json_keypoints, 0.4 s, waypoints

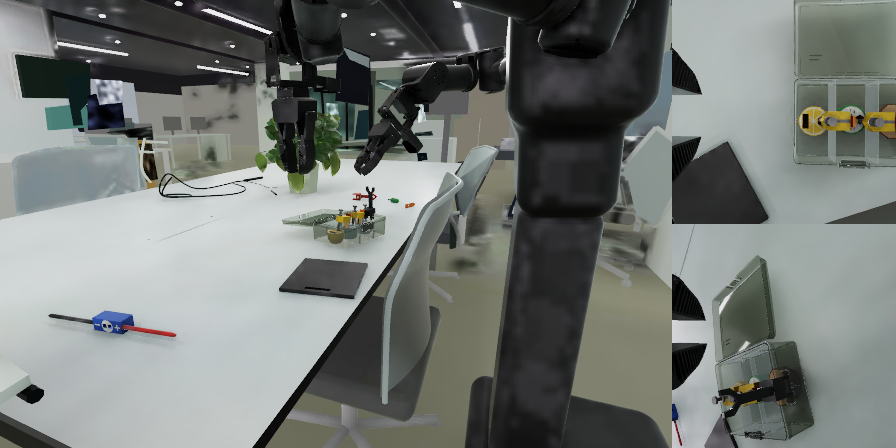R 427 -152 159, 37 56 -74, -80 59 4, 17. L 474 130 193, -2 -3 -100, -94 34 1, 32. Camera 89 833 297, 38 -89 -28, -92 -39 -1
{"right": {"points": [382.6, -218.7, 247.7, 441.8, -162.7, 157.7, 412.0, -140.7, 159.3]}, "left": {"points": [476.1, 133.2, 312.6, 450.0, 138.9, 192.8, 498.5, 121.1, 192.6]}}

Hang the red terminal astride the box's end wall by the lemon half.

{"right": {"points": [394.0, -341.2, 240.8, 460.3, -311.6, 143.5, 439.6, -281.6, 145.4]}, "left": {"points": [475.8, 133.3, 312.4, 449.5, 139.1, 192.6, 498.5, 121.1, 192.3]}}
